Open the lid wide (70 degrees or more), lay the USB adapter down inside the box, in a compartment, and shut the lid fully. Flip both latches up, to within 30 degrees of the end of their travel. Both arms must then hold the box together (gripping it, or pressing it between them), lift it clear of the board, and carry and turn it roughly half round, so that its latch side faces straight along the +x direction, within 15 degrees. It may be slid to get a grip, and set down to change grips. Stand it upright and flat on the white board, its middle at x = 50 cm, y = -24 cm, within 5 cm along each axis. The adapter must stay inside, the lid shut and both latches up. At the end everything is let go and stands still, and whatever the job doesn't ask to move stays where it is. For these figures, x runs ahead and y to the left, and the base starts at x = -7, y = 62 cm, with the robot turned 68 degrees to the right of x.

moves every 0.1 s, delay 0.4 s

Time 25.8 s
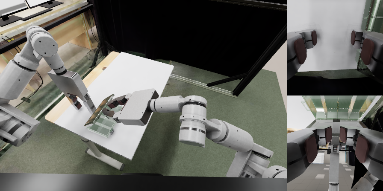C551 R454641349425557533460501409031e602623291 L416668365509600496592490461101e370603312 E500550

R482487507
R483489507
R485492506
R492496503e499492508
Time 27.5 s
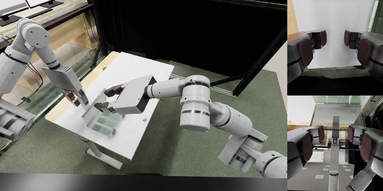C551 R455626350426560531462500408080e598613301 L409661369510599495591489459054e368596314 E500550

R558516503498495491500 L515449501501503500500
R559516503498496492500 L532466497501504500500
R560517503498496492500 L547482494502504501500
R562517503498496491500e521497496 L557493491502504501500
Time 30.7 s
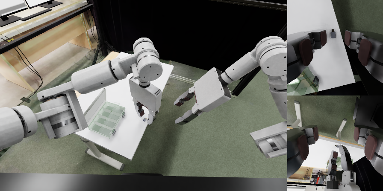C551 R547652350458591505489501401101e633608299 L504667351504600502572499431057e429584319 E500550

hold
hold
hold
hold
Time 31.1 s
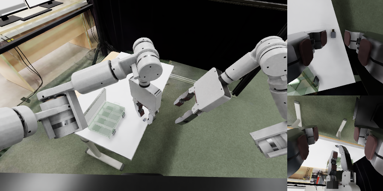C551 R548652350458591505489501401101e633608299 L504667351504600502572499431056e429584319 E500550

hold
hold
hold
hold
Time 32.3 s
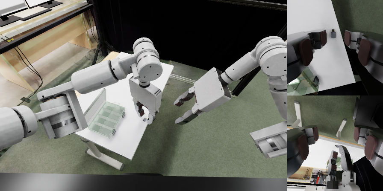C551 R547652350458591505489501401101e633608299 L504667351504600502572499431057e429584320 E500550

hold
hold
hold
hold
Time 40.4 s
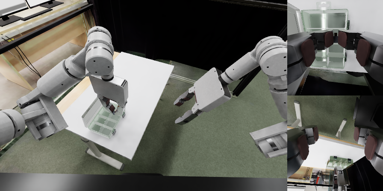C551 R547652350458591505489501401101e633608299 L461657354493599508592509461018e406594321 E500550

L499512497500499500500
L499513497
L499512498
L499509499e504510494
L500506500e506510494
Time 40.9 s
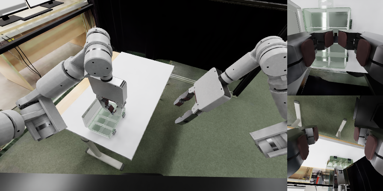C551 R547652350458591505489501401101e633608299 L460658354493599508592510462018e405595320 E500550

L501504499500500500510
L501502499500500500510
hold
hold
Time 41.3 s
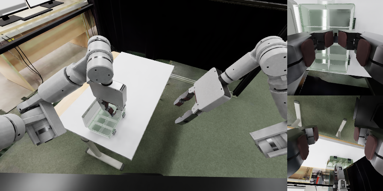C551 R547652350458591505489501401101e633608299 L459663354492599509592510463018e405599319 E500550

hold
hold
hold
hold
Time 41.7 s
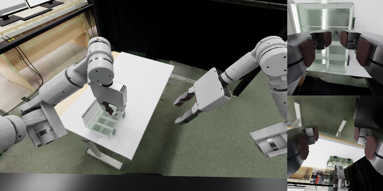C551 R547652350458591505489501401101e633608299 L459664354493599509592510463029e405600318 E500550

L500493500
L499485500
L499471499499500499540
L498460497498499498540
L497449495497499496517
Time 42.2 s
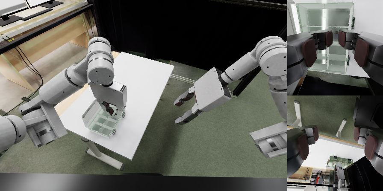C551 R547652350458591505489501401101e633608299 L459663354493599509592510463024e406599318 E500550

L495443491496500495506
L488447496496500496500
L481454501497500496500e480464515
L468468509e463470513
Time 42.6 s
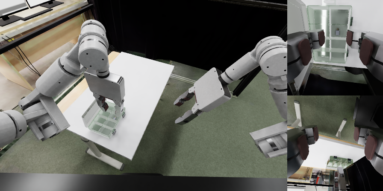C551 R547652350458591505489501401101e633608299 L458650352494600505593507463068e408593321 E500550

L455480518
L466489514
L479493509
L490497504
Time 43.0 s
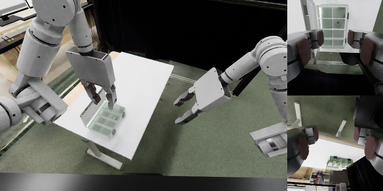C551 R548652350458591505489501401101e633608299 L452629351500600500592500462072e405581326 E500550

L498499501
hold
hold
hold
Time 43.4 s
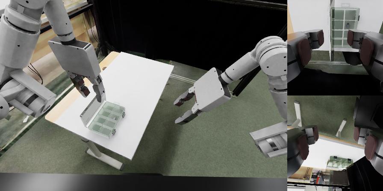C551 R547652350458591505489501401101e633608299 L440625356501600500593499462071e395577327 E500550

hold
hold
hold
hold
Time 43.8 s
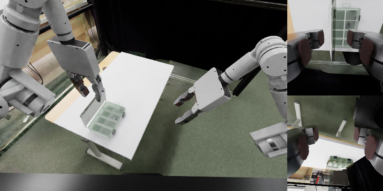C551 R547652350458591505489501401101e633608299 L439625356501600500593499462070e395577328 E500550

hold
hold
hold
hold
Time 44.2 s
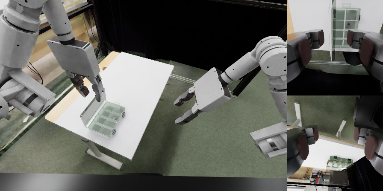C551 R547652350458591505489501401101e633608299 L439625356501600500593499462070e395577328 E500550

hold
hold
hold
hold
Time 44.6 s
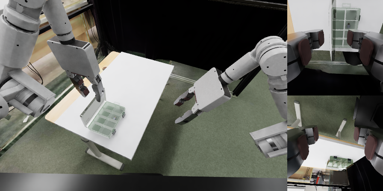C551 R547652350458591505489501401101e633608299 L439625356501600500593499462070e395577328 E500550

hold
hold
hold
hold
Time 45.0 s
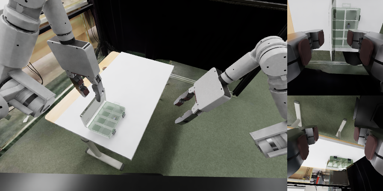C551 R547652350458591505489501401101e633608299 L439625356501600500593499462071e395577328 E500550

hold
hold
L500507500
L500513500
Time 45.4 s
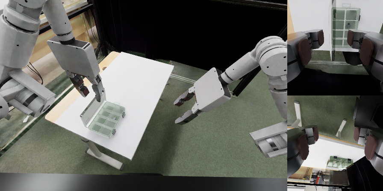C551 R547652350458591505489501401101e633608299 L439625356501600500593499462071e395577327 E500550

L499518500
L500521500
L503520498500500502492
L506517497500500504492
L509514496501500505487
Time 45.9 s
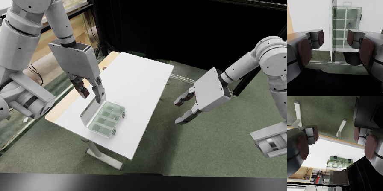C551 R547652350458591505489501401101e633608299 L439628356500600500593500463071e394579327 E500550

L511512495502500506488
L514510494502501506493
L515509493502501506495
L515509494503500507500
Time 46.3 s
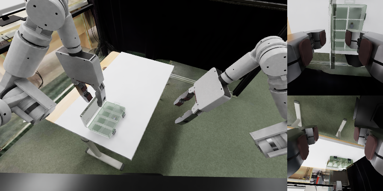C551 R547652350458591505489501401101e633608299 L440636356496600501593504463054e395583326 E500550

L515509494503500508500
L513510494503501507507e520498499
L512512495502501506506
L509514497501500504518
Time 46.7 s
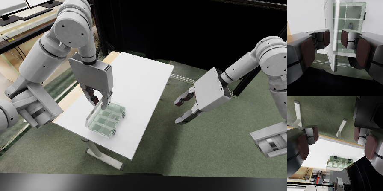C551 R547652350458591505489501401101e633608299 L446640353487599505592514463041e403584325 E500550

L506516497501500502520
L503517498500500501520
L502517498500500500516
L505516498500500500511e505515493
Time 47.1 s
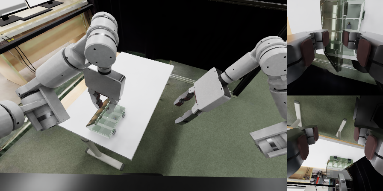C551 R547652350458591505489501401101e633608299 L451645351477597508590524463052e411585324 E500550

L507515496500500500506e509515492
L510511494
L511506495499500498500
L512503496
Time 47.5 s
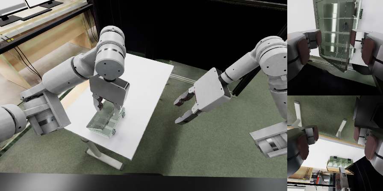C551 R547652350458591505489501401101e633608299 L453652350476597509590526464084e412588323 E500550

L510501496499500498500
L506500497
Le503504498
hold
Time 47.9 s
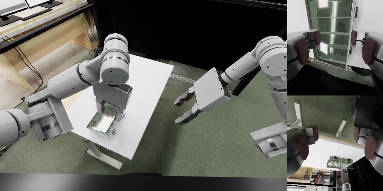C551 R547652350458591505489501401101e633608299 L457656349477597509590524464087e414592321 E500550

hold
hold
hold
hold
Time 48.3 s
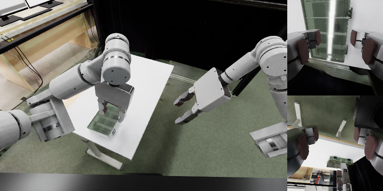C551 R547652350458591505489501401101e633608299 L459656348479598508591522464087e416592320 E500550

hold
hold
hold
L501494501500501500470
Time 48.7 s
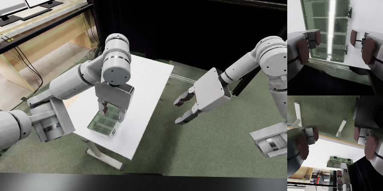C551 R547652350458591505489501401101e633608299 L459656348479598508591522464086e416593320 E500550

L501487501500502500471
L506490503498513499500
L511496504496523498500
L514500505496527498500
L513503507496529498500
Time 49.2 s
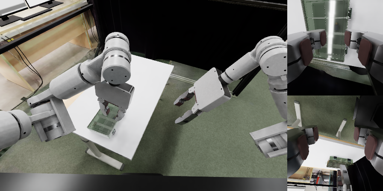C551 R547652350458591505489501401101e633608299 L459655348479598508590522463055e416592320 E500550

L513504507496529498500
L513504506496529498500e497498501
L513503506496530498500e499500500
L514504505496530498500
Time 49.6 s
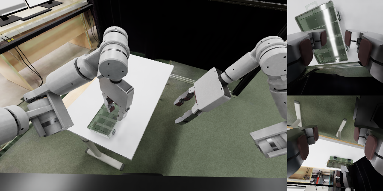C551 R547652350458591505489501401101e633608299 L465653349485599509571517432057e415588322 E500550

L514504506496529498500
L513504507496529498500
L513505507496528499500e507498499
L511505506496527500500e512500498
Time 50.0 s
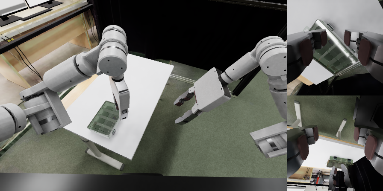C551 R547652350458591505489501401101e633608299 L471655351493599507532510406056e412586323 E500550

L512509504497523501500
L508511504498519502500
L502516504500512505500
L497520504502506508500e523509491
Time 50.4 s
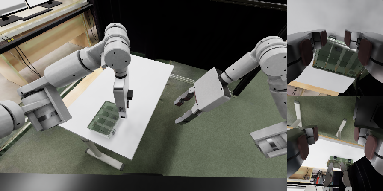C551 R547652350458591505489501401101e633608299 L477657355497600503487503401055e412583324 E500550

L496520502502503508500e525514489
L499519498502501507500
L499510499502500504500
L499502499
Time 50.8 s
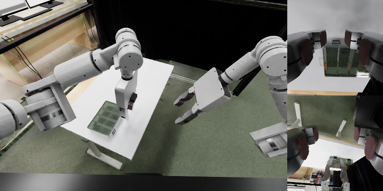C551 R547652350458591505489501401101e633608299 L479663357492600503464500407057e418582324 E500550

L500500500
hold
hold
hold
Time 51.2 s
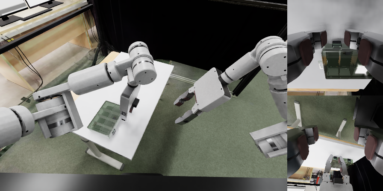C551 R547652350458591505489501401101e633608299 L478669357484599506462499408056e424586321 E500550

hold
hold
hold
hold
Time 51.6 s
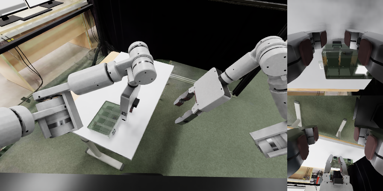C551 R547652350458591505489501401101e633608299 L478669357484599506462500408055e424586321 E500550

hold
L500501499
L500502499
L500502499499499500500
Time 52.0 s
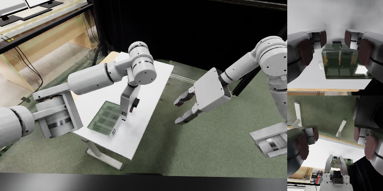C551 R547652350458591505489501401101e633608299 L478669357484599506462500408057e424586321 E500550

L500502499e508508494
L499502499500499501500e508511493
L501503497
L501502498500499500500
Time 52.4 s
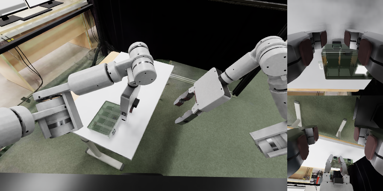C551 R547652350458591505489501401101e633608299 L478669356484599506462499407056e425586320 E500550

L500501499
L500501499
L500502499
Le503506496
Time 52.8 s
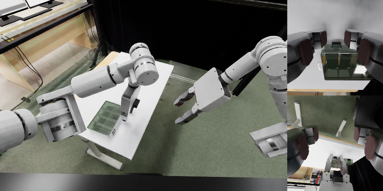C551 R547652350458591505489501401101e633608299 L478670356484598506463499407055e427588319 E500550

Le504506496
L501502498
hold
hold
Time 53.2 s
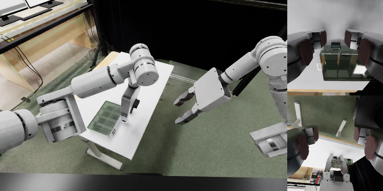C551 R547652350458591505489501401101e633608299 L478671356483598506464499407057e427589318 E500550

L500501500
hold
hold
L500501500
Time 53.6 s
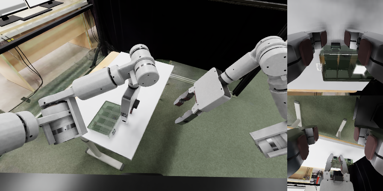C551 R547652350458591505489501401101e633608299 L478671356483598505465499406056e427590317 E500550

L500502500
hold
hold
L500501500
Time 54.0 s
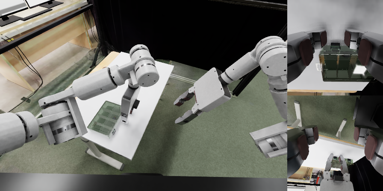C551 R547652350458591505489501401101e633608299 L478671356483598505465499406055e427591317 E500550

L500502500e503504497
Le503505497
hold
L500501500
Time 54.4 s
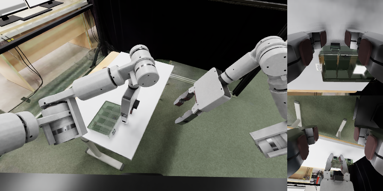C551 R547652350458591505489501401101e633608299 L478672356483598505465499406057e427591317 E500550

L500502500
hold
hold
hold
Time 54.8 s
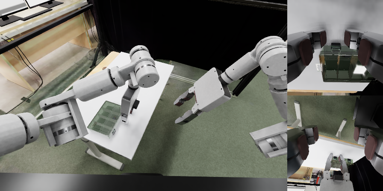C551 R547652350458591505489501401101e633608299 L478672356483598506464499407056e428592317 E500550

hold
L500499500
L500498500
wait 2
L499498501
L499497501500499499500
L495498503
L490499504
L492500502500500500469
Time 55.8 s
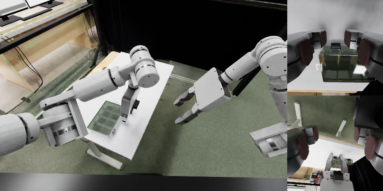C551 R547652350458591505489501401101e633608299 L478672356483598506464499407056e428592317 E500550

L496501501500500500469
L498502501
L498502501
hold
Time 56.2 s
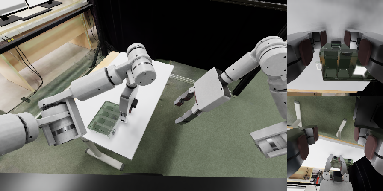C551 R547652350458591505489501401101e633608299 L476671357485599505465500406042e426592317 E500550

hold
L499501500
hold
L500500500499500497500
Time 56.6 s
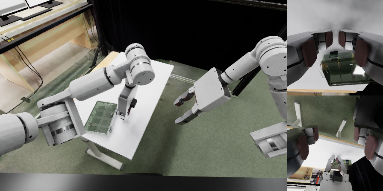C551 R547652350458591505489501401101e633608299 L475671357484599505465500406025e425593317 E500550

L501499500498500494500
L502498500496500487500
L502497499493499481500
L502496500492499479500
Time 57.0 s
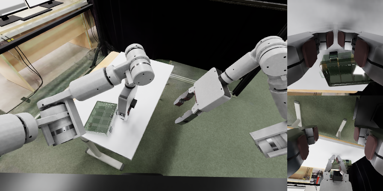C551 R547652350458591505489501401101e633608299 L475672357485599505465499406023e424593317 E500550

L502495500492499478500
L501494500493499479500e453514494
L501495500493499479500e456513492
L498496501495499485500
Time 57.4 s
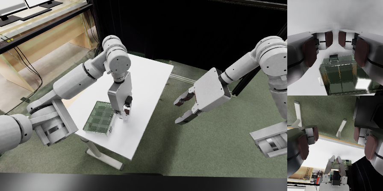C551 R547652350458591505489501401101e633608299 L476670356507600497465499406024e412599317 E500550

L498498500496499491500
L500499500498500496536
L499500501500500500535
L499499500500500500509
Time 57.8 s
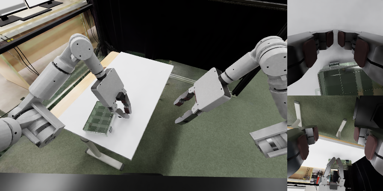C551 R547652350458591505489501401101e633608299 L478668356537592486465500406023e395605315 E500550

hold
L499502500503500509500
L497504501507500518500
L499504501510501525500
